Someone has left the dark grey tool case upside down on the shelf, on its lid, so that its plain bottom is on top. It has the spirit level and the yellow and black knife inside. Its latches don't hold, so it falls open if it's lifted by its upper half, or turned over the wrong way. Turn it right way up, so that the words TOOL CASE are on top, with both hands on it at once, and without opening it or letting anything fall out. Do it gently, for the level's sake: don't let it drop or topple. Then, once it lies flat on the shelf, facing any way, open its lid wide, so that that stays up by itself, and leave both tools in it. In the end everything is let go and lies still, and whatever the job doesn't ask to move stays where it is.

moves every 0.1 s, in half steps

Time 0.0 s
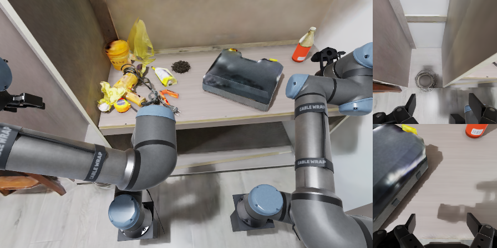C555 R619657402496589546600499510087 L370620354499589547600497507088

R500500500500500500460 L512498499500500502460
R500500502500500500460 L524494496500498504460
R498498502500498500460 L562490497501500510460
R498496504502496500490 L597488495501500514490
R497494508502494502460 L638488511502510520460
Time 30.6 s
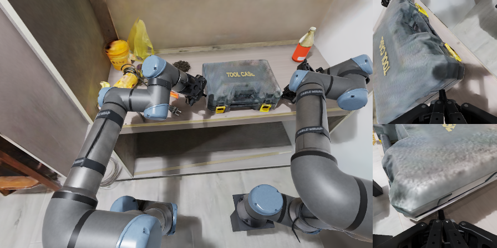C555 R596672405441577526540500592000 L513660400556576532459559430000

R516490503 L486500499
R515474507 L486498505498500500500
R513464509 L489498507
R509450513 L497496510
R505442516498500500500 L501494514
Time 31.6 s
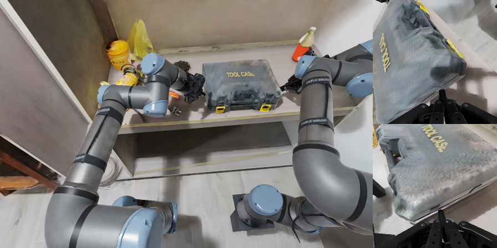C555 R597661407441577524539501592000 L512660403556577530459558429000

R496488504 L506496502
R498494502 L504496502
R500496502 L504496500
L502496500
hold
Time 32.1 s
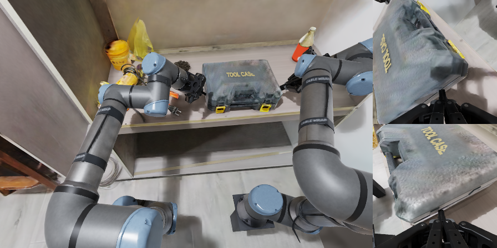C555 R597660408441577524539501592000 L513660403556577531459558430000

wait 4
R498500500 L502500500
R496500498
R496500500 L504500500
R494500498 L504500500
R494500498 L504500500
R494500498 L504500500
R494500498 L504500500
R494500500 L504500500
R494500500 L504500498
R494500500 L504500498
R496500500
R496500500
hold
R498500500
L502500498
hold
hold
R498496500 L502496500
R498490500 L502492500
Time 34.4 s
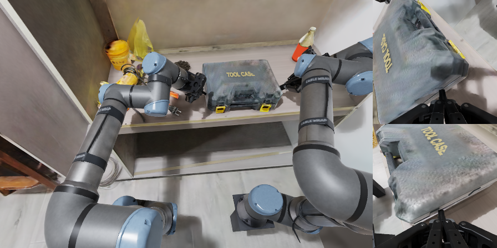C555 R596660408441577524539501592000 L513660403556577531459558430000

R498478504 L502480504
R498466506502500500500 L502468506502502500500
R497452512506500500500 L503452512504502500500
R497440518508500501500 L503440516506500500500
R496428526508500503500 L500428526508500501500
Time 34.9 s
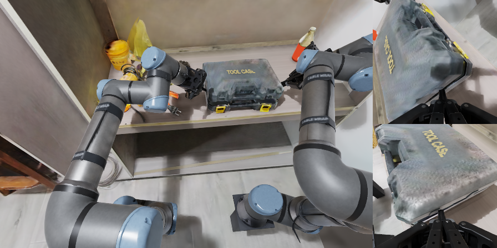C555 R597655409442577525539500592000 L513654404556577532459559431000

R496418532510500503500 L500420532508500501500
R495412540510500503500 L501416540510500501500
R494410546510500503500 L500416546510500501500
R492412554510500501500 L500418554510500501500
R491414560512500501500 L500420558510500499500
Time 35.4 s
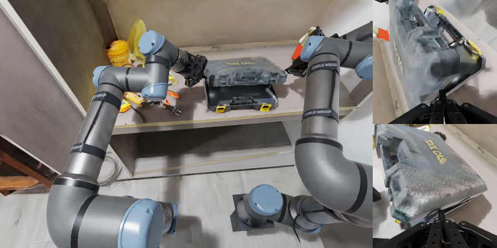C555 R597642415441575529540495592000 L513641411555575536459562434000

R491420565512500501500 L499424564510502499500
R491422569512500503500 L499428570510502499500
R490428575512500503500 L498434574510502499500
R490432579512500503500 L498438580510502501500
R490444573510500503500 L498450572508500501500
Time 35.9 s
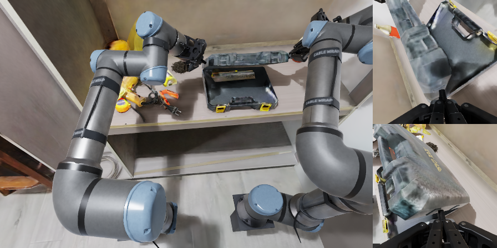C555 R596631426441574534540490591000 L513631421556573540458566438000

R491454565508498503500 L499460564506500500500
R492464558508498503500 L500470556
R492470552506498502500 L500476550504500500500
R493478540 L501484538
R493480538506500500500 L499488536504502500500
